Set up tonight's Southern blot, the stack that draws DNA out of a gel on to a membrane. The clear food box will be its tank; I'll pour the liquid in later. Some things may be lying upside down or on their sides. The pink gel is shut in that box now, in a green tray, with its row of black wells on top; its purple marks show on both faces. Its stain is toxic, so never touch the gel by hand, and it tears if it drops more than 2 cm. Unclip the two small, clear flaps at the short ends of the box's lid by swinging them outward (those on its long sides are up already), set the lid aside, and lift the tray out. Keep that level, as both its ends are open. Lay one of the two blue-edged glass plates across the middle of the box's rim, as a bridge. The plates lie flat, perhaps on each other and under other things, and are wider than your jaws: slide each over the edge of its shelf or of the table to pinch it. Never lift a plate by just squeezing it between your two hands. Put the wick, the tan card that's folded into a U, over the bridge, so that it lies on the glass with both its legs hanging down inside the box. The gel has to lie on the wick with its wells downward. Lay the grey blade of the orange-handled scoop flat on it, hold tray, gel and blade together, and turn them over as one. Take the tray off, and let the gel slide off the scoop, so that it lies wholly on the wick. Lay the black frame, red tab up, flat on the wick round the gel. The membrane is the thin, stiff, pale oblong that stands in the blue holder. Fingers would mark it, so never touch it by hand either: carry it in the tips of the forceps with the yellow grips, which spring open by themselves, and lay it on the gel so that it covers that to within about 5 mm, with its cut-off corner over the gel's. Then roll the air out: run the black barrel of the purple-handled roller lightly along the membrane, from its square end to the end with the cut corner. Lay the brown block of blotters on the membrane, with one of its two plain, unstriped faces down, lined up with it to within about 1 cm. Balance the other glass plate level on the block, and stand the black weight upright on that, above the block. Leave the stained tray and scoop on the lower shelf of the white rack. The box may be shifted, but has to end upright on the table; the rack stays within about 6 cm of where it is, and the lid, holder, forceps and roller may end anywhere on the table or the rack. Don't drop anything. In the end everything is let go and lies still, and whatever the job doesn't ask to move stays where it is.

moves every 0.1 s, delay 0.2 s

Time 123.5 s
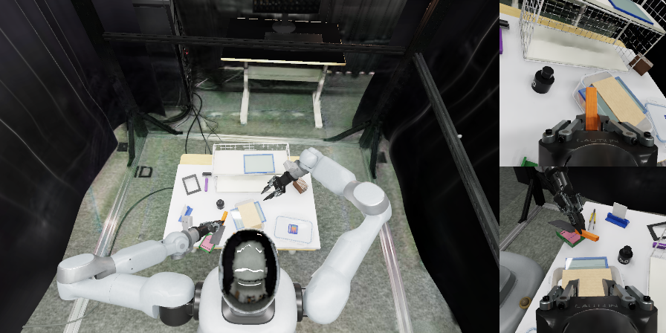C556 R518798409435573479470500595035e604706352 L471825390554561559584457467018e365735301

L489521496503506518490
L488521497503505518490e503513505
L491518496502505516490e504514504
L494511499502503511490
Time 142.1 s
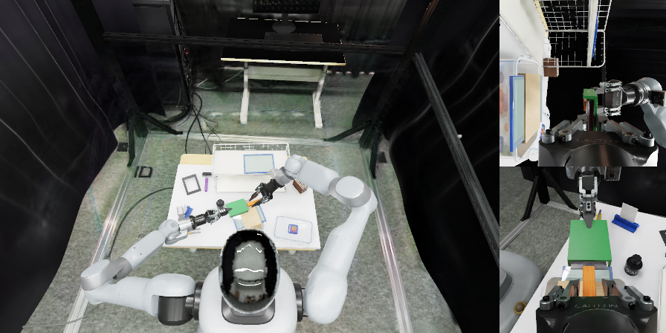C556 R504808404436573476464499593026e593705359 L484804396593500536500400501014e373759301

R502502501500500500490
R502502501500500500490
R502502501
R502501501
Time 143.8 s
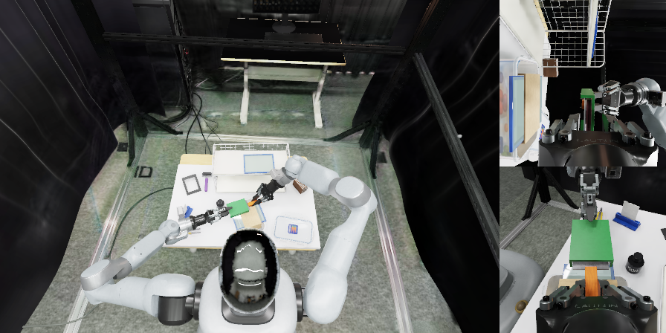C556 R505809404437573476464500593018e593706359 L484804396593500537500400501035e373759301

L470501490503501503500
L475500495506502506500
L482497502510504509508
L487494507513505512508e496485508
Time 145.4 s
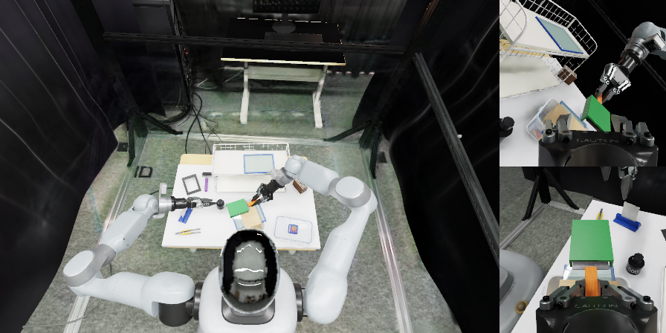C556 R504809404436573476464500593018e593706359 L463796402593531522537432437063e368743304

L496492506515506512509
L501495503514506512506
L512499498515506512509
L520503495515506512506
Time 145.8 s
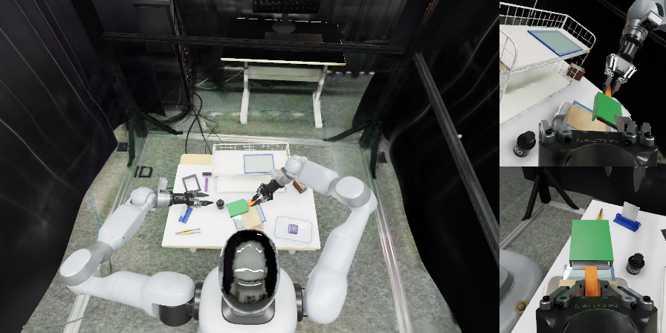C556 R504809404436573476464500593018e593706359 L460794404588542522541454421072e367740304

L529506489513506511508
L532507487511505509506
L530508486509505507500
L524508488506504506506
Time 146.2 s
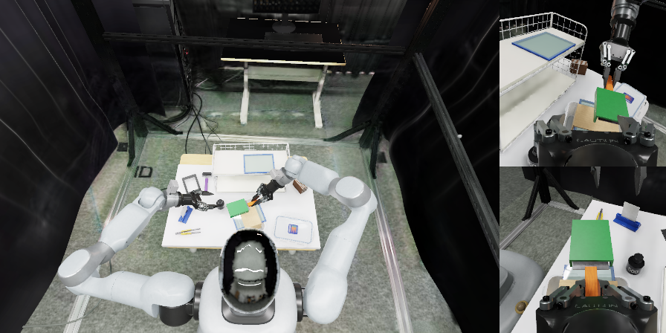C556 R504809404436573476464500593018e593706359 L466795403583550525541476412080e367738304

L520506490505503505505
L516505492504502504500
L513505493503502503500
L510505494503502502500
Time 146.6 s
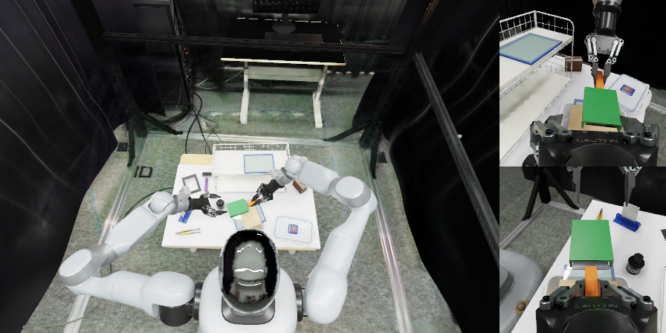C556 R504809404436573476464500593018e593706359 L476798399579554527538490408086e367739304

L508504495502501502500
L507504496501501502500
L507503497502501502500
L507503498
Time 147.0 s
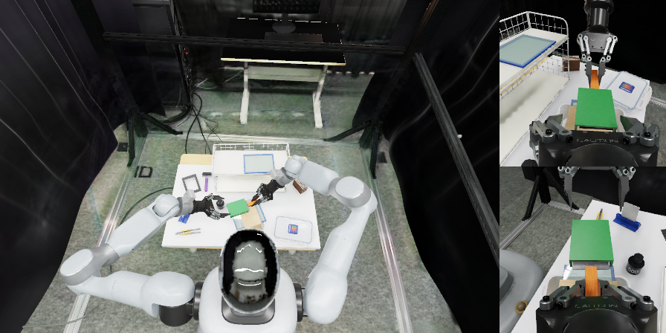C556 R504809404436573476464500593018e593706359 L480799397578556528536496407087e367740305

L507503496502501501500
L505503496
L503502498
L501502499
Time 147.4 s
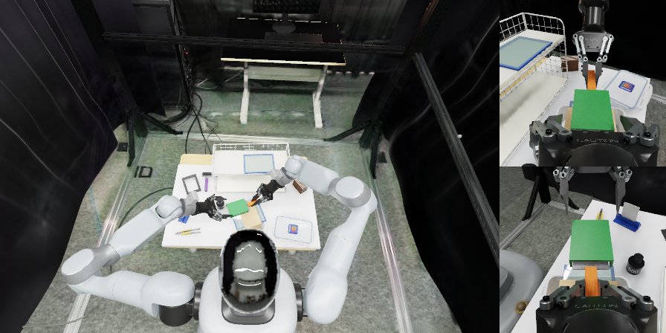C556 R504809404436573476464500593018e593706359 L482800396577556529536499407087e368740305

L500502499
L500502499
L500502499
hold
hold
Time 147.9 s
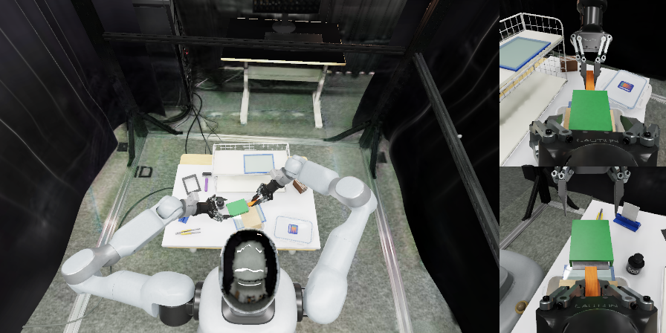C556 R504809404436573476464500593018e593706359 L483800395577556529535499406087e368740305

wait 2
L506506503
L511510506499500501500
L512512505
L508508506
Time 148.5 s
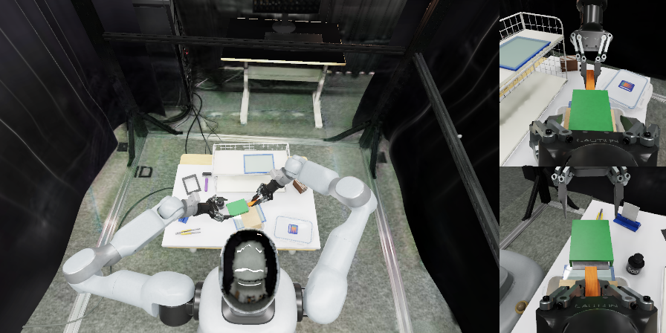C556 R504809404436573476464500593018e593706359 L484802396577557529535499406087e368741306

L506507505
L505506504
L504505503
L504504503
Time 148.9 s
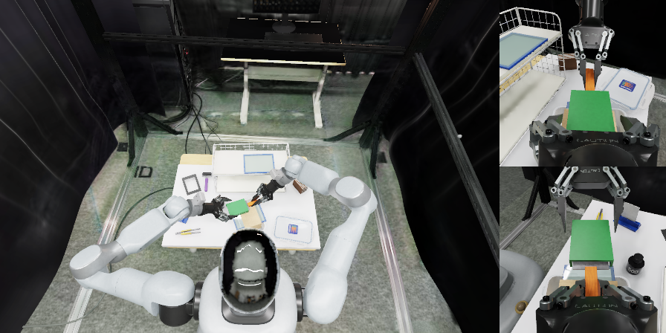C556 R504809404436573476464500593018e593706359 L488805397577557528535499406087e370745310

L504505503
L504505503
L503504503
L501503502500500500467
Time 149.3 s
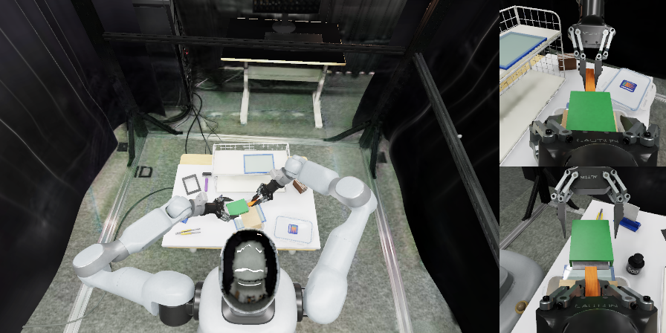C556 R504809404436573476464500593018e593706359 L490806398577557528535499406087e371746312

L500502502500500500467
L500501501500500500475
L500500500500500500487
L499500500500500500487
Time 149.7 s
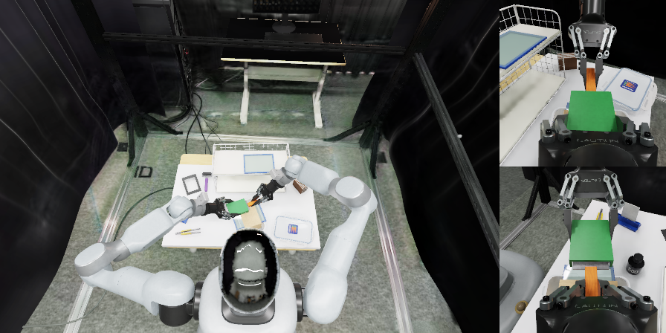C556 R504809404436573476464500593018e593706359 L491807398577557528535499406068e372747312

L500500500500500500487
L500500501
L500500500
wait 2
L500493500
L500486500
L497474500
L495467499
L485469494
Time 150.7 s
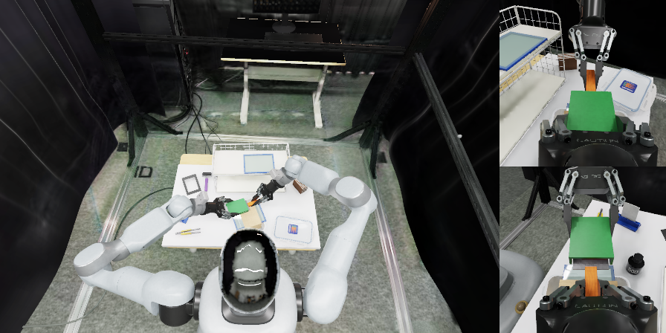C556 R504809404436573476464500593018e593706359 L490804398577558528535498406068e371746312

L477473489
L472476489
L474474489
L475477491
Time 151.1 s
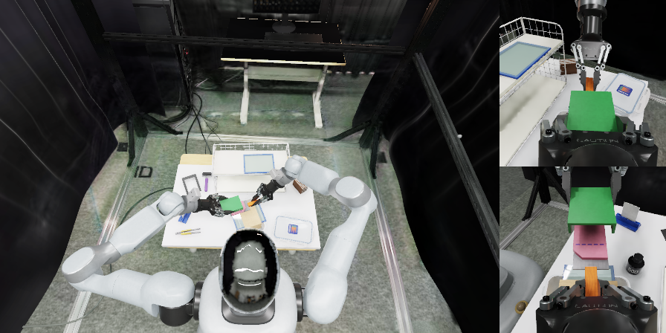C556 R504809404436573476464500593018e593706359 L483794396577558528535498406068e367739306

L476479493
L480484497500498500490
L483488500
L489494504501497500490
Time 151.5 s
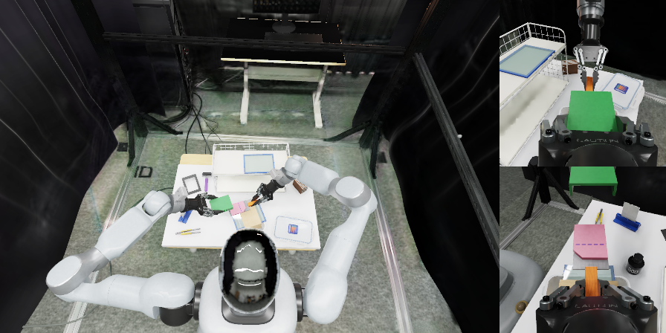C556 R504809404436573476464500593018e593706359 L473787393577558528535498406068e364732298

L490498510501495499490
L495504515500494499490
L497510519500493500490
L504516522500493500490
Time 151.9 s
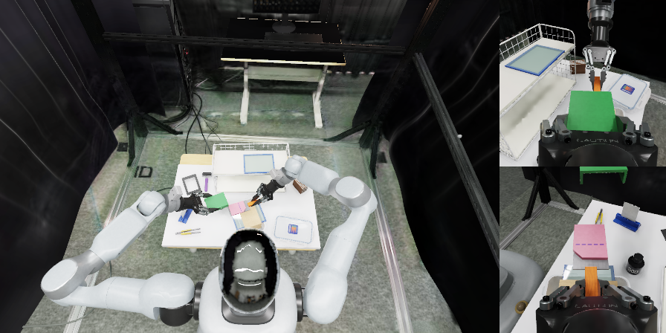C556 R504809404436573476464500593018e593706359 L467785395575557533541499409068e364730295

L506521525500492500490
L509522526500492499490
L508523526499492499490
L505514516499495500490
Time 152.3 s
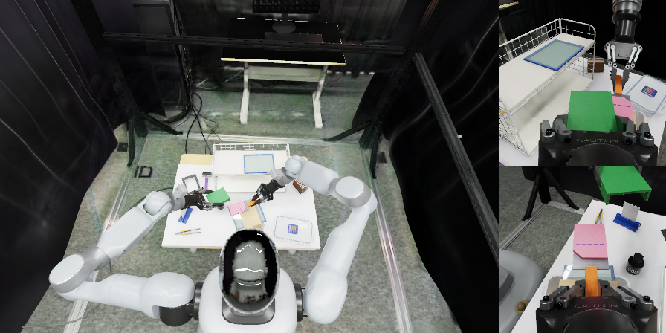C556 R504809404436573476464500593018e593706359 L469792405571557541551500414068e365734300

L505514517500495500490
L506518524500493500490
L507515515499496499490
L505514517500495499490
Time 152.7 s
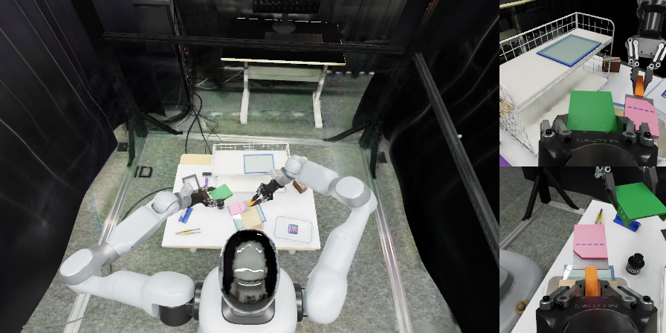C556 R504809404436573476464500593018e593706359 L471799414567558548558500419068e368740306

L505518525501492500490
L507514515500495499490
L505514516499495499490
L504518525500493500490
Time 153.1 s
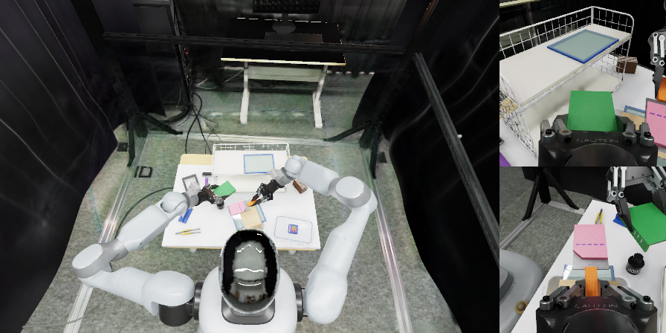C556 R504809404436573476464500593018e593706359 L474805421563557553565500424068e371747312

L507514516500496500490
L504516517500495500490
L504519525500492500490
L506515516499495499490
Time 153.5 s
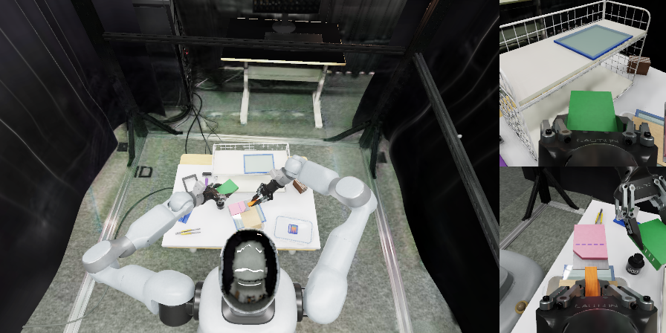C556 R504809404436573476464500593018e593706359 L477811428559557557570499429068e375753317

L505514516499495500490
L504519525500493500490
L508514516500495499490
L502516517500494500490
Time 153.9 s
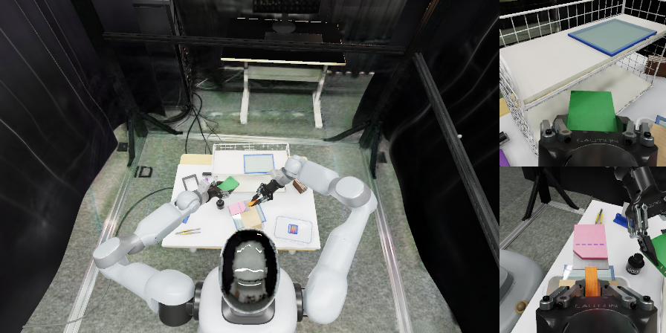C556 R504809404436573476464500593018e593706359 L479818437553557562576499435068e381758322

L504518524500493500490e517511517
L507514517500495499490e512506515
L503514518500495500490
L504518525500493500490
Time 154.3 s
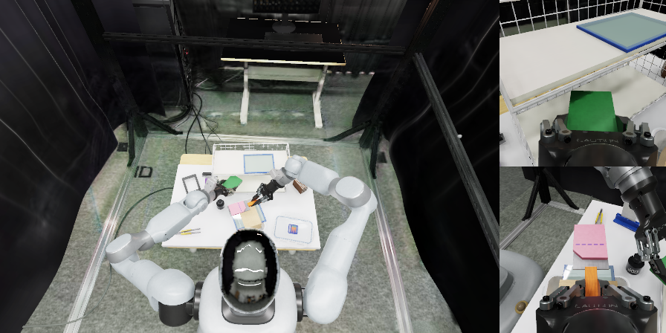C556 R504809404436573476464500593018e593706359 L482825444549557566581499441068e387764327

L506514518500495500490
L503515518500494500490
L503519524500492500490
L507514516500495499490
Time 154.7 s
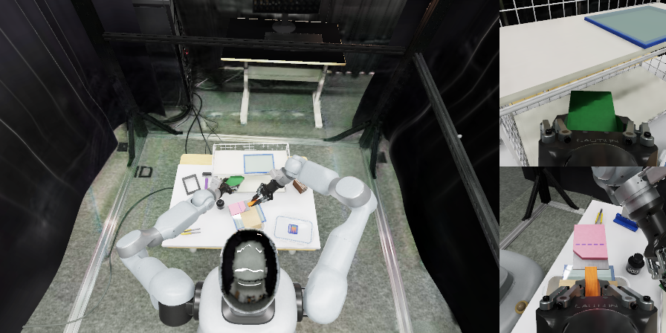C556 R504809404436573476464500593018e593706359 L484831452543557570585499448068e394768332

L502512516500495500490
L499514518500494501490
L505513517500495500490
L500507512500497500490
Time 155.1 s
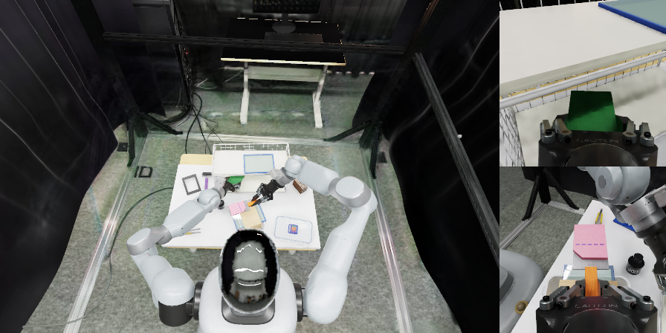C556 R504809404436573476464500593018e593706359 L486837459537557573589499455068e401772336

L498507508
L499508506
L501510503501499500490
L501508502
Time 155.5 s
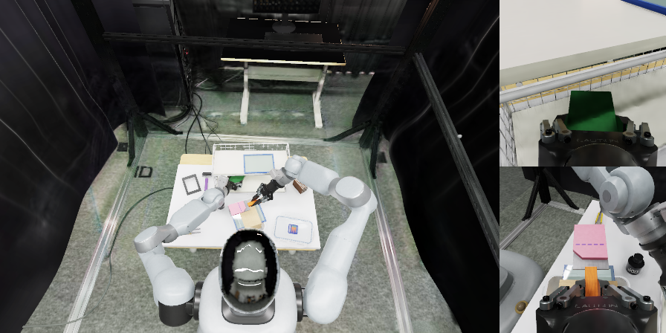C556 R504809404436573476464500593018e593706359 L487841463535557574591499458068e406774338

L501508501
L500504502
L500505501
L501505500
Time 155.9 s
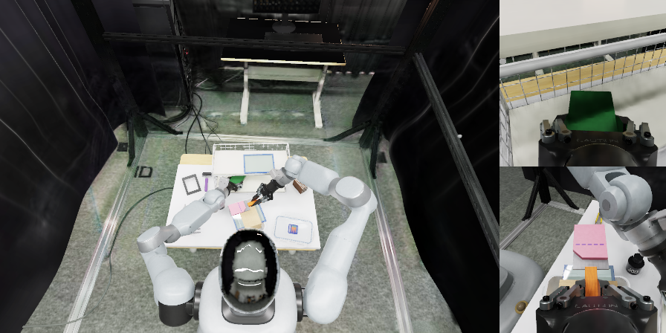C556 R504809404436573476464500593018e593706359 L487844463534557575591500459068e408775339

L501506500
L501505500
L500502500
hold
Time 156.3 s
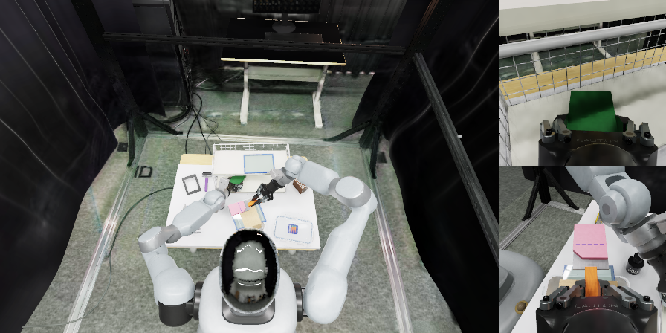C556 R504809404436573476464500593018e593706359 L487846464534557575591500459068e409776339

L501500500500500499516
L501500500500500499516
L500500500500499500514
hold
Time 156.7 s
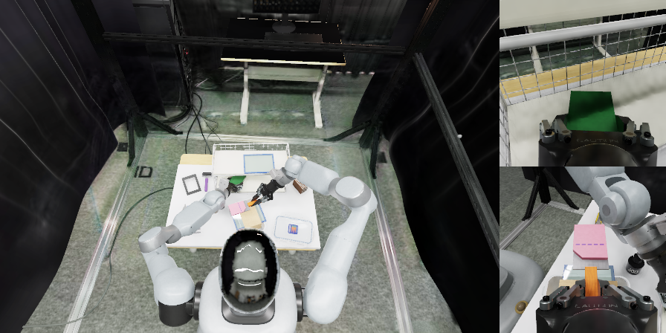C556 R504809404436573476464500593018e593706359 L487847463534557575591500459074e409776339

L502499500
hold
hold
hold
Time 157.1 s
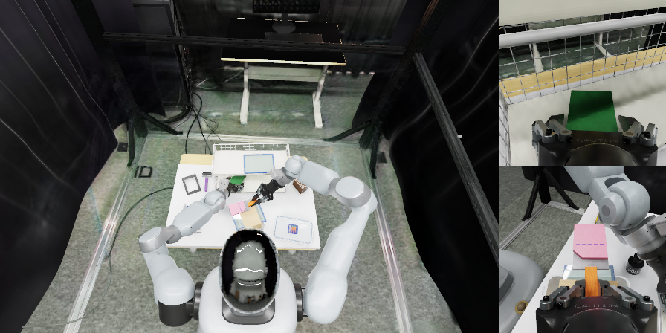C556 R504809404436573476464500593018e593706359 L487847463534557575591500459083e409776338

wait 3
L495492488499501500500
L491484476
L491484479
L500486476502504498500
L502486470503507497500
